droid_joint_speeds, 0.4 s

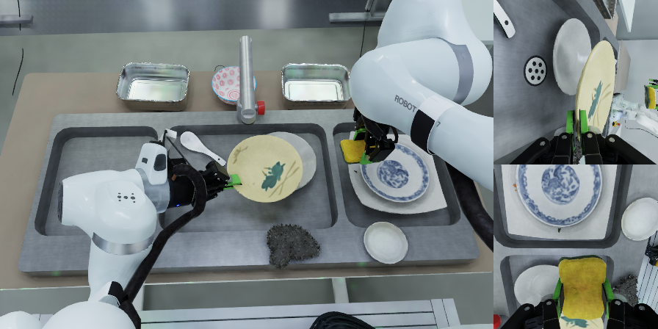R joints -1 -19 18 -131 9 105 99, 390 -255 200, -14 1 -99, -99 -9 14, 44. L joints 34 -47 -75 -155 -130 120 26, 366 7 118, 32 -81 -48, 20 -44 88, 5. Camera -4 4 878, 48 -3 -88, -4 -100 2

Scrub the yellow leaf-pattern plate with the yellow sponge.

[-0.12, 0.11, -0.14, 0.15, -0.13, 0.04, -0.18, 0.94, 0.17, 0.05, 0.04, -0.04, 0.06, -0.11, 0.11, 1.00]
